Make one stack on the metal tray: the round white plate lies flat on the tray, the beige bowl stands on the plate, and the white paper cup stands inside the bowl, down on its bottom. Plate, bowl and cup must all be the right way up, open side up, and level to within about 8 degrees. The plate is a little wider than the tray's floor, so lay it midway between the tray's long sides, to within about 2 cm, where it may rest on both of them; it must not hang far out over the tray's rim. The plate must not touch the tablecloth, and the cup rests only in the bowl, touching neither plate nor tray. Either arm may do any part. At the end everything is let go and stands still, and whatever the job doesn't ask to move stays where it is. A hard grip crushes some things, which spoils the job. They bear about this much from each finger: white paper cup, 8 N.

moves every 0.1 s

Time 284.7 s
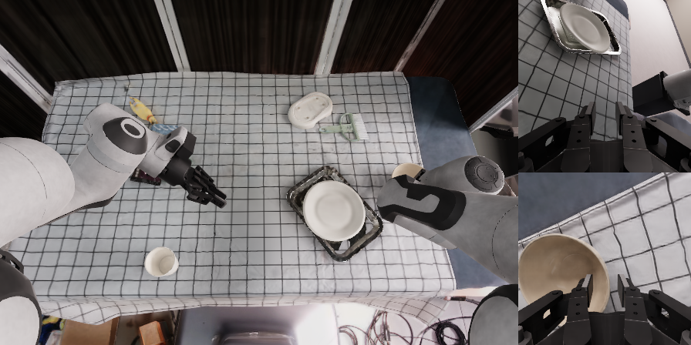C567 R608707321507598520468521408030e572566237 L478683310574557464508440421024e430566244

R499499498 L453493463514510497500
R499499498 L452493462514511497500
L454493463513511497500
L454493463514511497500
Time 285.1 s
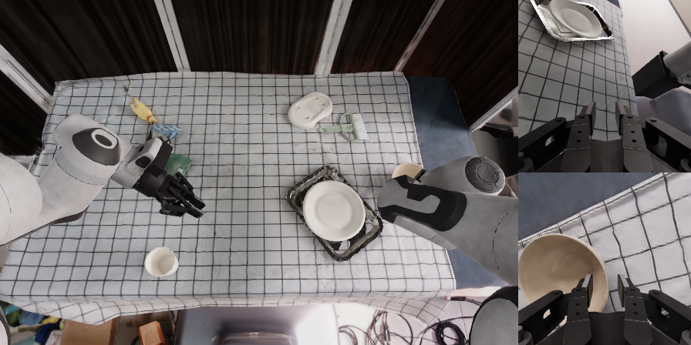C567 R608706320506598520468521408030e572566236 L465683304573559467499453412024e427563238

L454494463514511497500
L456494464513510497500
L457498464513510497500
L457502464513510497500
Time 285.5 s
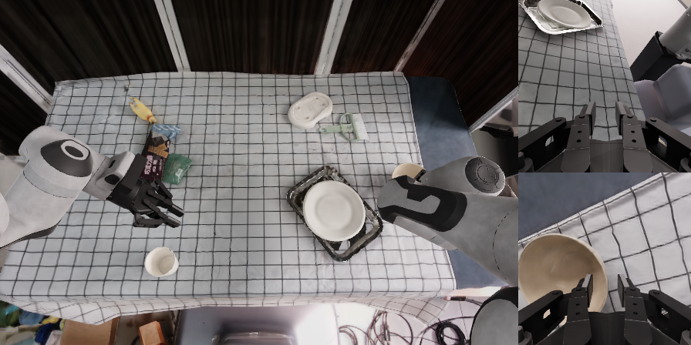C567 R608706320506598520468521408030e572565236 L452684298573561470489467406024e424560234

L458505464513511497500
L458509464513511497500
L458512466513510497500
L461513468513510497500
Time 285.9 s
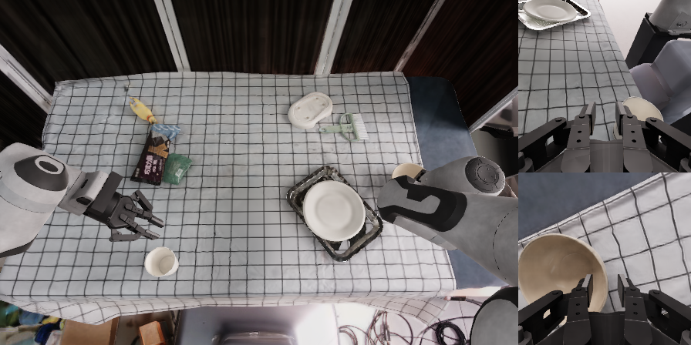C567 R608706320506598520468521408030e572565236 L440687292574562472479481404024e421560232

L470510473510508499500
L475510476508507499500
L479510479507506500500
L481510480506506500500
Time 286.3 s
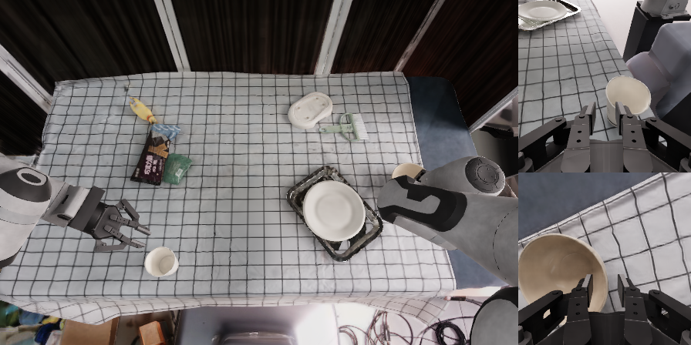C567 R608706320506598520468521408030e572565236 L432690288574562474473492404024e418560232

L482510481505505500500
L484510482504505500500
L486509484503504500500
L488508485502504501500
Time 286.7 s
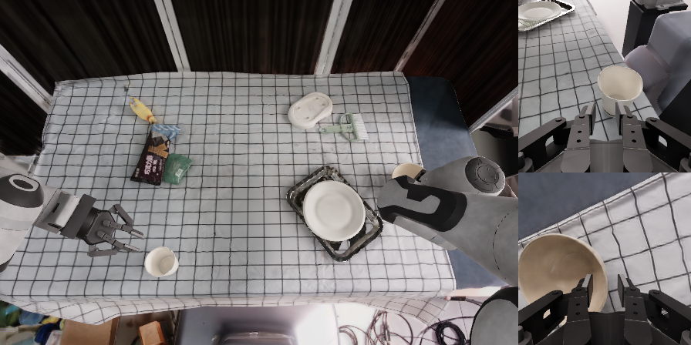C567 R608706320506598520468521408030e572565236 L428692286574562475470497405024e417560232

L489508485502504501500
L489507485502504501500
L489507485502503501500
L491506486
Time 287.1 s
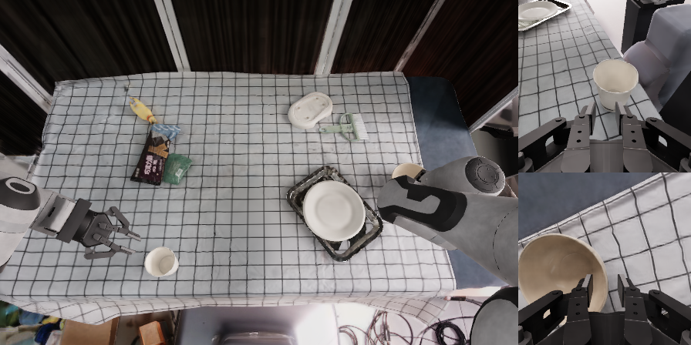C567 R608706320506598520468521408030e572565236 L425693285574563476469501405024e416561232

L494505487
L496503488
L498503489
L498502490
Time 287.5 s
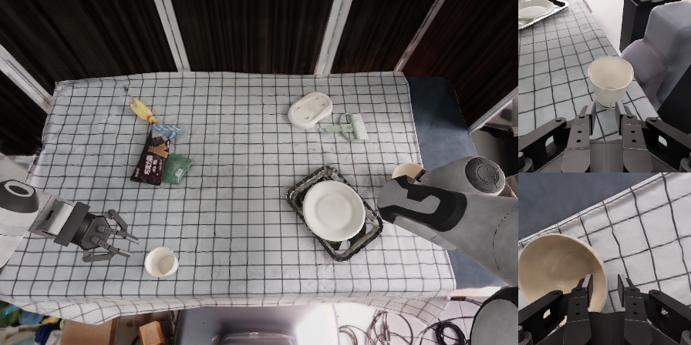C567 R608706320506598520468521408030e572565236 L424694283573563475467500405024e415561232

L499501493
L499499496
L500498499
L500497500
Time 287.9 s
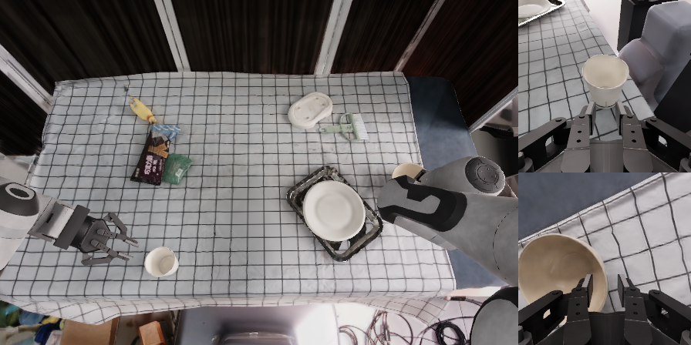C567 R608706320506598520468521408030e572565236 L424695281573563474467500406024e415561232

L501497501
L501497500
L501498500
L501498500
hold
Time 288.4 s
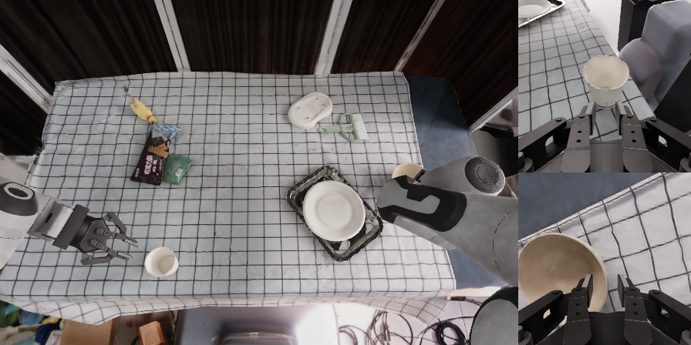C567 R608706320506598520468521408030e572565236 L424694282573564475467500406024e416560231

hold
hold
hold
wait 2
R501501500500500500470 L500501500499500500540
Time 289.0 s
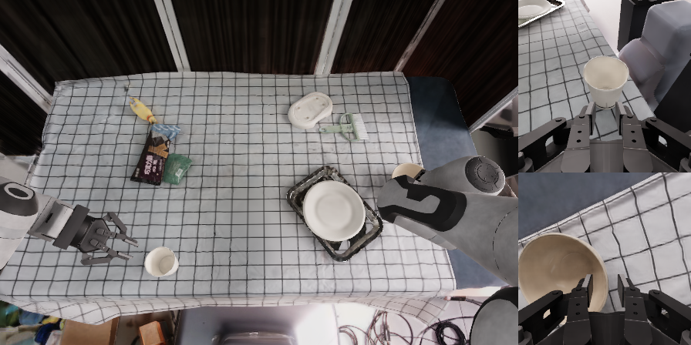C567 R608706320506598520468521408028e572565236 L424694282573564475467500406026e416560231

R501501500500500500470 L500501500499500500540
R501501500500500500473 L500501500499500500540
R501501500500500500483 L500500500499500500540
R501501500500500500492 L500500500499500500540
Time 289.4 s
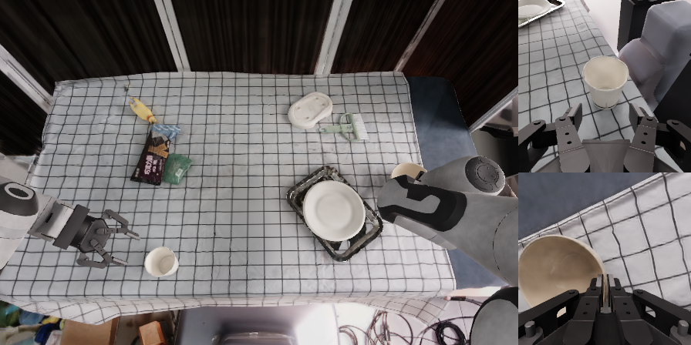C567 R608706320506598520468521408005e572565236 L424694281573564474467500406059e416560231

R501501500500500500495 L500500500500500499531
R501501500500500500495 L500500501500500499522
R501501500500500500495 L500500501500500499513
hold
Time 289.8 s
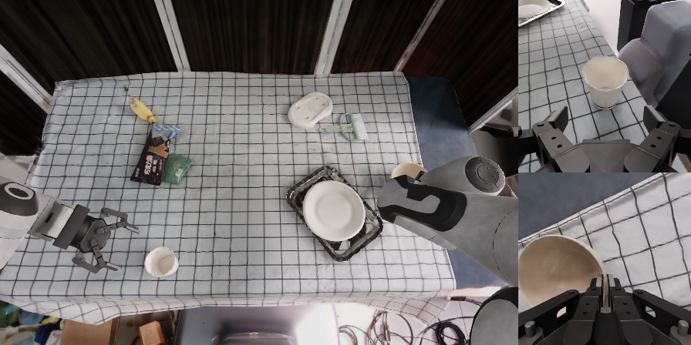C567 R608706320506598520468521408005e572565236 L424694281573564474467500406085e416560231

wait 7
R496487498
R491472496500498500495
R490469495
R478464491500496499495
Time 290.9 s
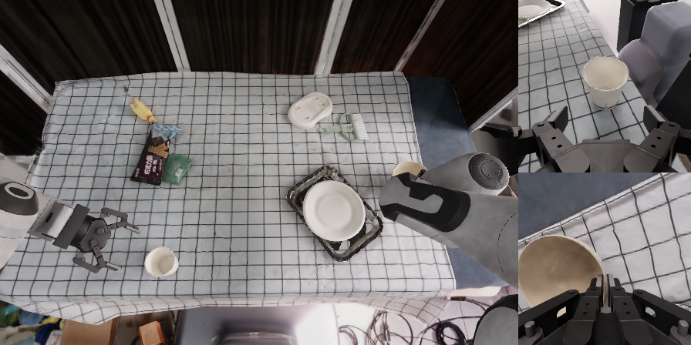C567 R607703321506598520468521407005e571564234 L424694281573563474467500406085e416560231

R468463484501494499495
R459465478500493499495
R452472473500492500495
R450477470500491500495
